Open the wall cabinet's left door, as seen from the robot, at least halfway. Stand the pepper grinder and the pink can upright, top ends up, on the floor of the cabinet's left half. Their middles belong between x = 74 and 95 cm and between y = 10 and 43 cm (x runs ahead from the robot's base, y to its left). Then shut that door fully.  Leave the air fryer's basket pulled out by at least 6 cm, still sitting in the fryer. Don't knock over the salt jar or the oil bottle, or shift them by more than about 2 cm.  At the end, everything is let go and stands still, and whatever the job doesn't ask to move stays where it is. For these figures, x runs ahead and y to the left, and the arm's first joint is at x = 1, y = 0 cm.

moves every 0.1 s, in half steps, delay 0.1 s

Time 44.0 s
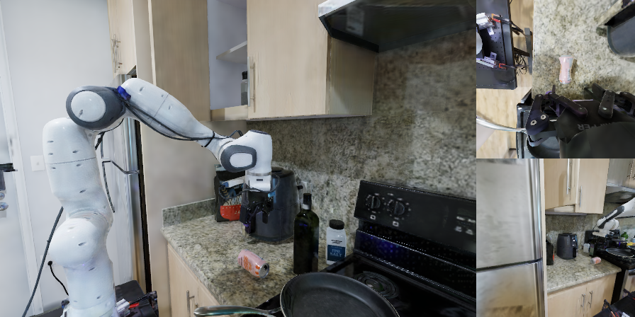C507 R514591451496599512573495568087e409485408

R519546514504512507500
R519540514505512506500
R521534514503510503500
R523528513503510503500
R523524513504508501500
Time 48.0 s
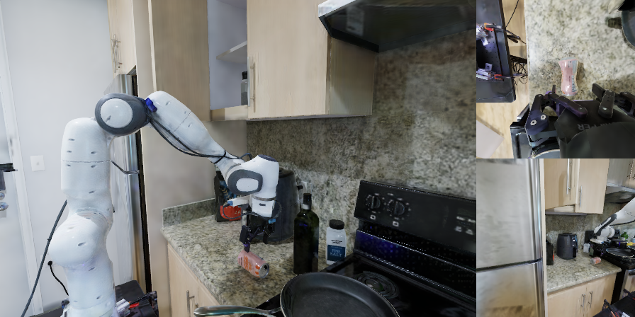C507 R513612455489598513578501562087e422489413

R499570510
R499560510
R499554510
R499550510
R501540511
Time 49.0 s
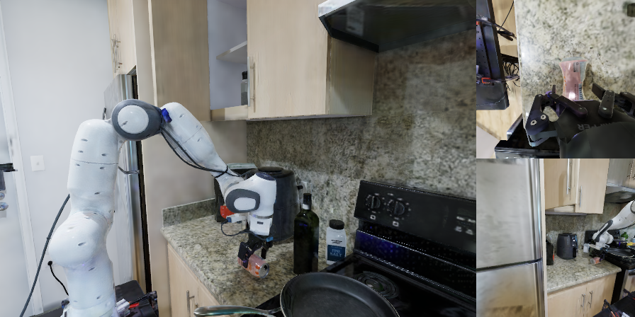C507 R512626456489599513578501562087e429492415

R500530508
R500524506
R502518507
R502514507
R502512507
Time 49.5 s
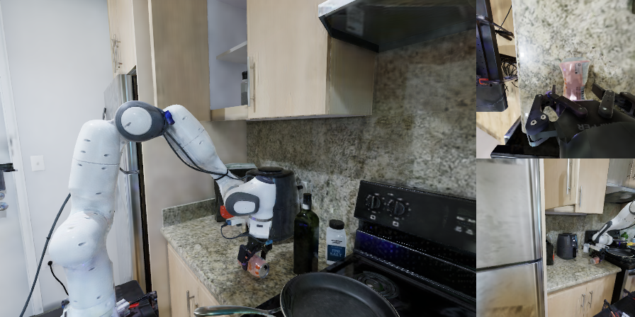C507 R511629457489598513578501562087e430493416

R502512507
R501512504
R502510501
R502506499
R503502497
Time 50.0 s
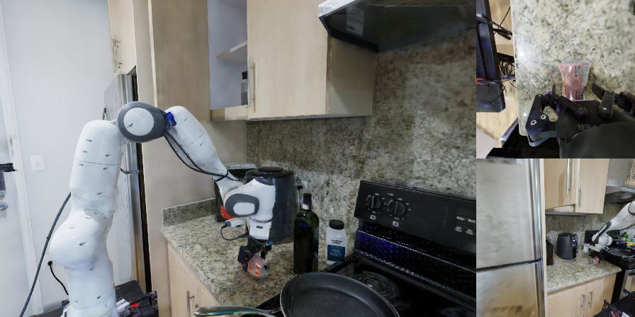C507 R511631458489599513577500563087e431493417

hold
hold
hold
hold
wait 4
R500498500499500502460
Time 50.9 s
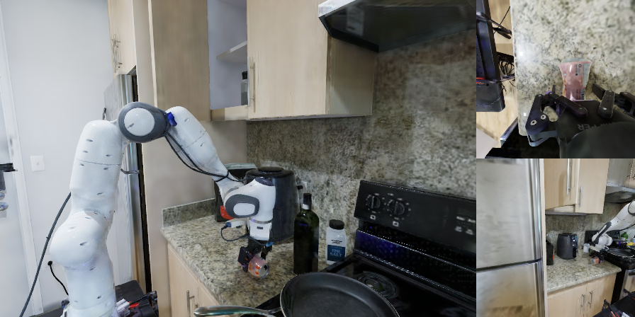C507 R512631457489599513577500564087e431493417

R500498500499500502460
R498498499499500502460
R498500499499500502460
R496500499499500502460
R496500499499500502460
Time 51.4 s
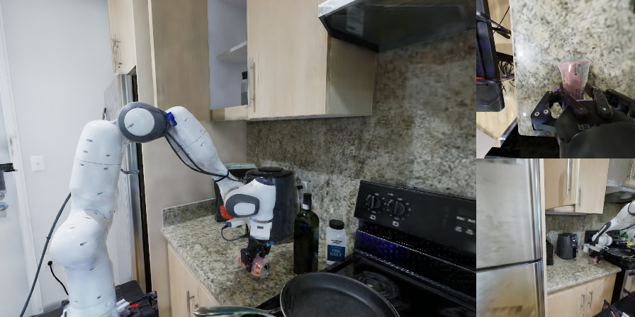C507 R512631458490599513577500564053e431493417

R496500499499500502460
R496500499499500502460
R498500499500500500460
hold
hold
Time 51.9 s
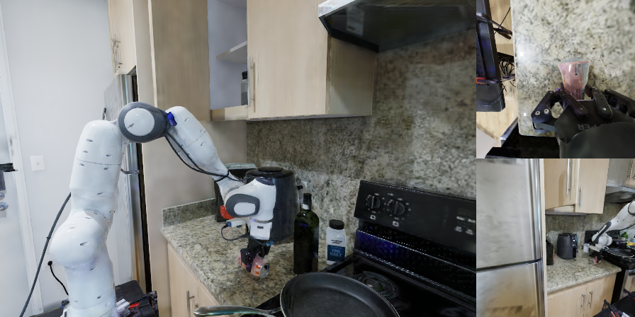C507 R512631458489598513577500564051e431493417

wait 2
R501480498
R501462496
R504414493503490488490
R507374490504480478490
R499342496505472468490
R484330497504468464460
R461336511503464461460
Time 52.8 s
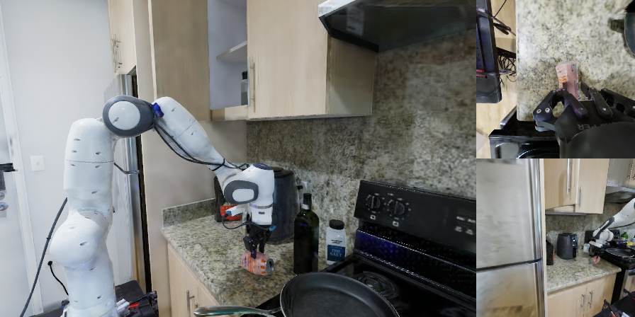C507 R516614459497599516571490569037e422489413

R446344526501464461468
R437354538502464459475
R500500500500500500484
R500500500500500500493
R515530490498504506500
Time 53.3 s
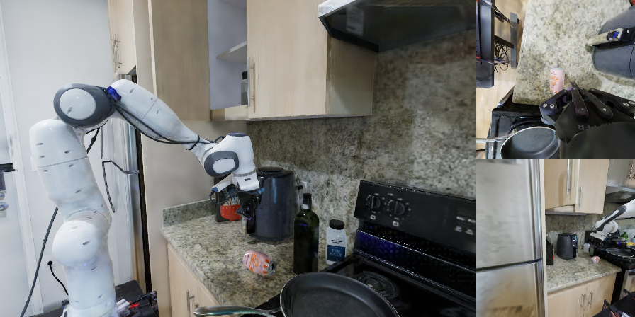C507 R510590465512597521556476579000e401484407

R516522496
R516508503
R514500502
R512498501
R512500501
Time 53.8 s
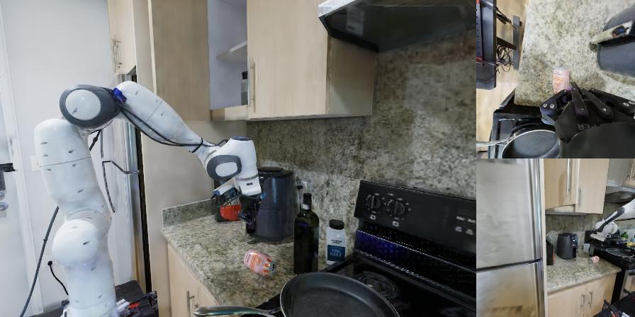C507 R511593464510598520558478579000e403484408

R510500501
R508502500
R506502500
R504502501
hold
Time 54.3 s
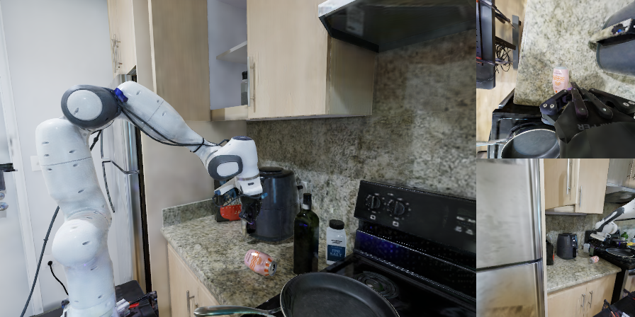C507 R512593463510597520558478578000e404484408

hold
hold
hold
hold
hold
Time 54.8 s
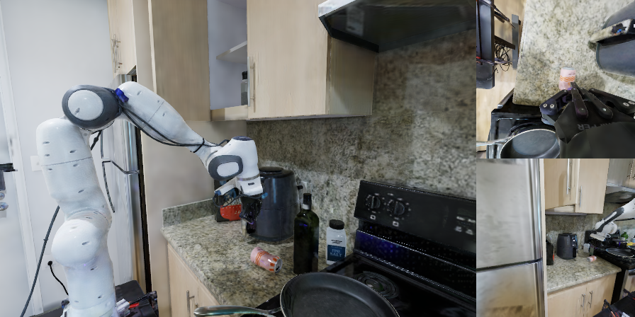C507 R512593464510597520558478579000e404484408

hold
hold
hold
R514514502495504503540
R530528505489508507540
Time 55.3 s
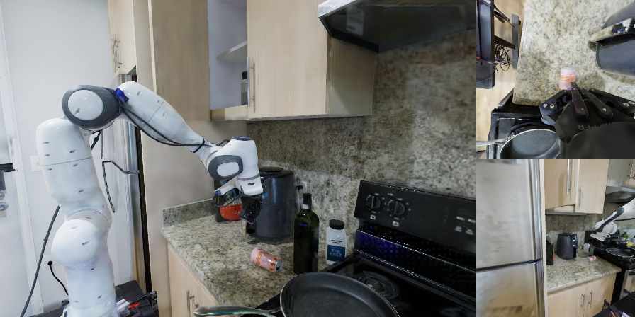C507 R512593464510597520558478579002e405484408

R544542507483512509540
R556550508478516512540
R544540507482512511540
R542536506484512512540
R539530503485512510540
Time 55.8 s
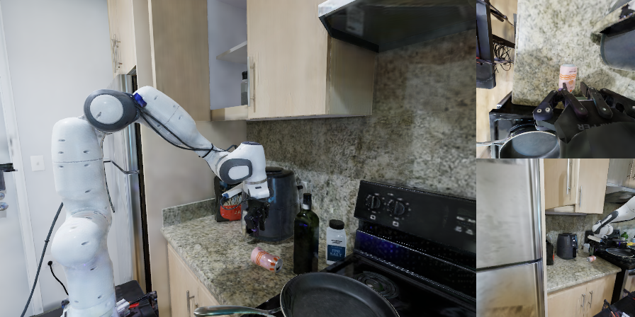C507 R518600466507599513562485577044e414486412

R535524500483512509539
R528516498485510508531
R523514499486508506522
R520512497486508506513
R518512497486508506500
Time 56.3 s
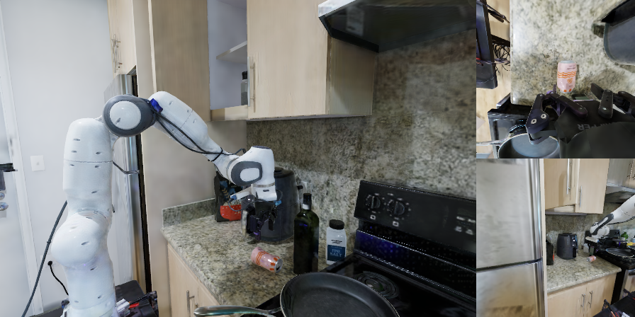C507 R524604466504600508566492575086e423489415

R517512499488508507500
R517512499488508505500
R517512499486508504500
R513510498486506504500
R509506498489504503500
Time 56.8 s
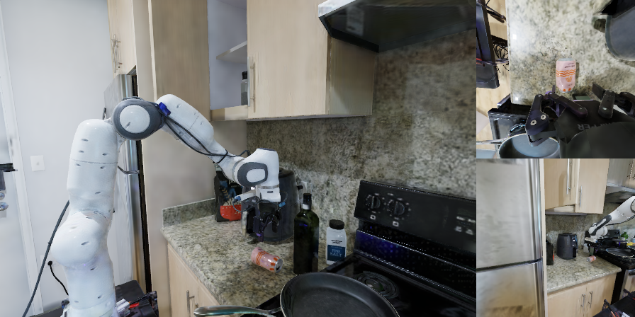C507 R527607467501600504568496573088e427491417

R505502497491504503500
R501498496491504502500
R499496496491504502500
R497496495491504502500
R497496495491504502500
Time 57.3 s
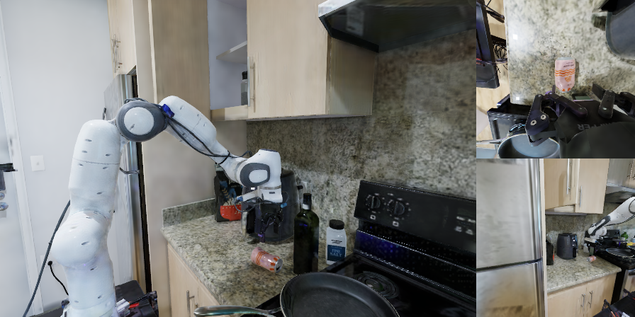C507 R528607467500600503569497572088e429492418

R499498498494502500500
hold
hold
R501500496
R501500496
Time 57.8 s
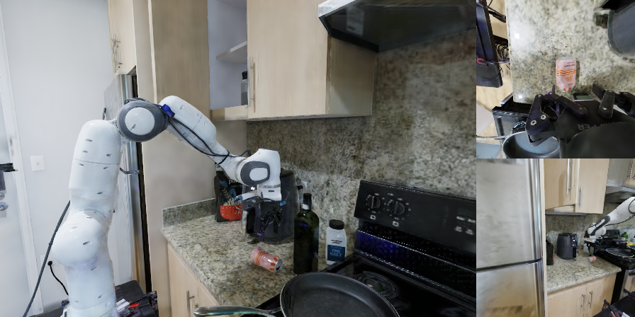C507 R527607467500600500570500572088e429493419

hold
hold
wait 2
R491528502507500506500
R482558503513500514500
R482558503513498514500
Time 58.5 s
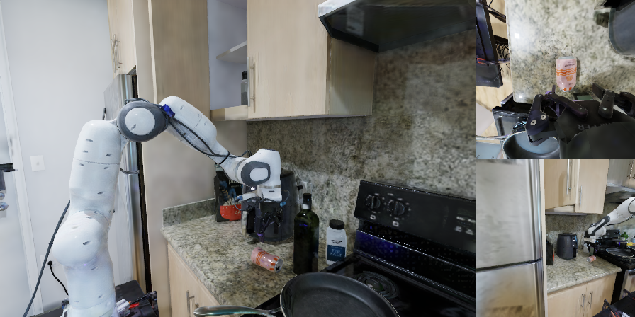C507 R527608467499600500570501571088e430493419

R487574502512498510500
R491576503511498505500
R494562507510498501500
R494558507508500500500
R496552507508500500500
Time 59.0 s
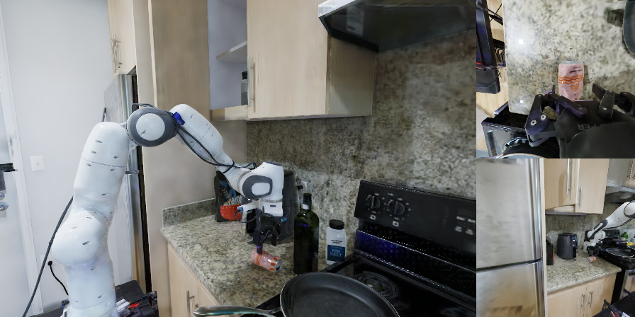C507 R525621467493600502570503572088e435496421

R496548507509500498500
R496542507509500498500
R494530507507498498500
R494524507507498498500
R496520507507498498500
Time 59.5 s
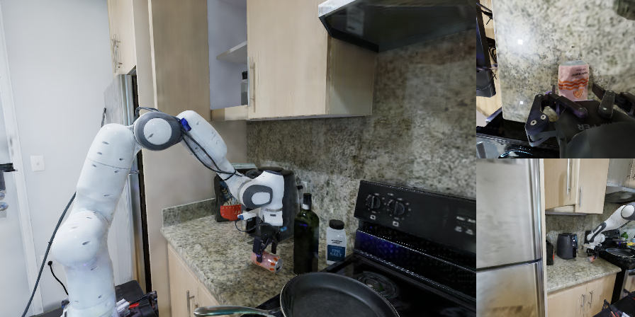C507 R525628467492600503570503571088e439499422

R493520508507498498500
R493522508507498498500
R493524508507498498500
R493524508507500498500
R494518507507500498500
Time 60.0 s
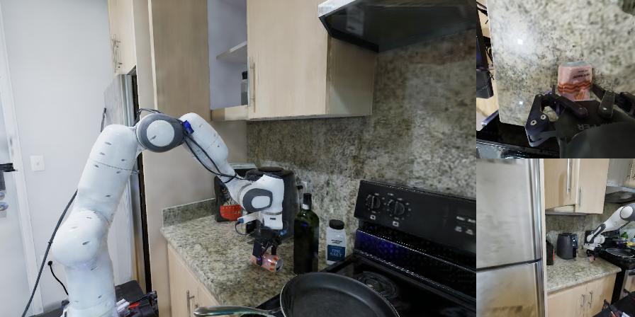C507 R525632467492600503570503571088e440500423

R494510507507500498500
R494506507507500498500
R494502507507500498500
R494502507507500498500
R494502507507500498500
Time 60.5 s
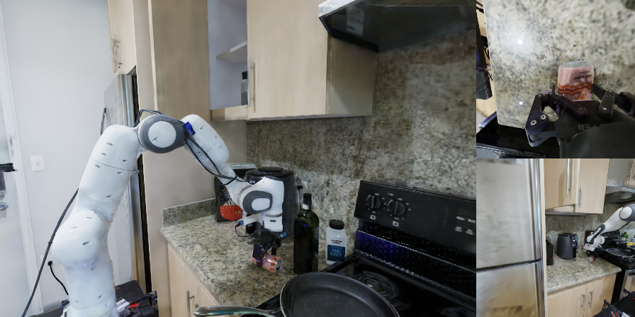C507 R525633467493600503570503571088e441501423

R494500505507498498500
R495498503
R496496499
R497494497
R497492495
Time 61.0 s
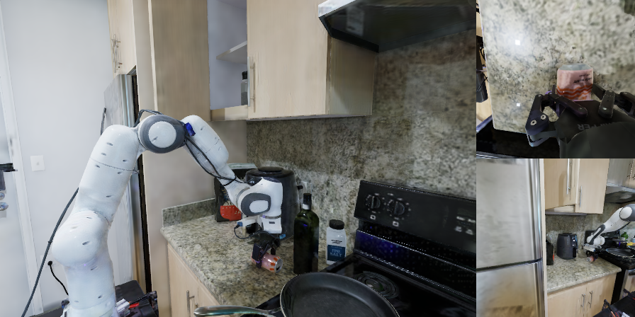C507 R524634468493600506569500572088e441501423

R499492498
R499494498
hold
hold
hold
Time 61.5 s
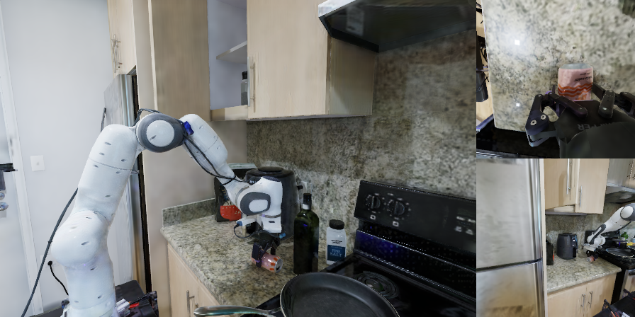C507 R524633468494600506569500572088e440500422

hold
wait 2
R500502500499500502460
R500502500499500502460
R500502500499500502460
R500502500499500502460
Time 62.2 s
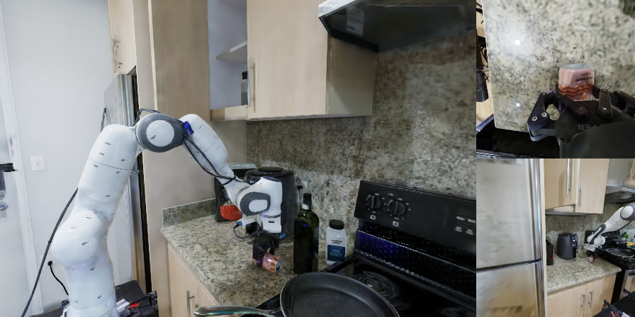C507 R524633468494600506569500572074e440500422

R500502500499500502460
R500502500499500502460
R502502501500500500460
hold
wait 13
R500480500
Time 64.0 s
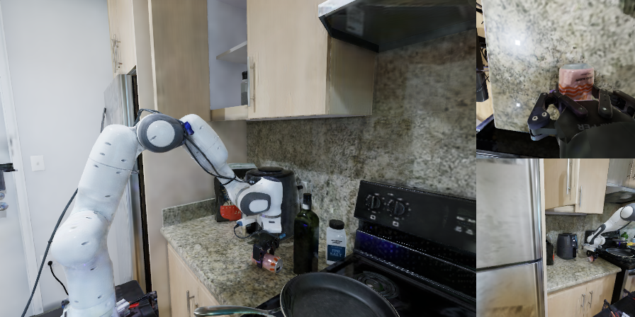C507 R524633468493600506569500572073e440500422

R500462500
R494416498501490490490
R485376495503482484490
R468342497505474476490
R449328497504470472490
R428330504503466470490
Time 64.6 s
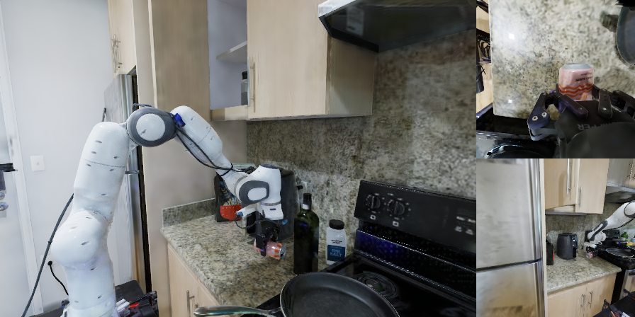C507 R527618470502600509563491577073e433495420

R416340509503466470490
R408350515503466468490
R409356519503466468490
R410360522504466466490
R412362524504468466490
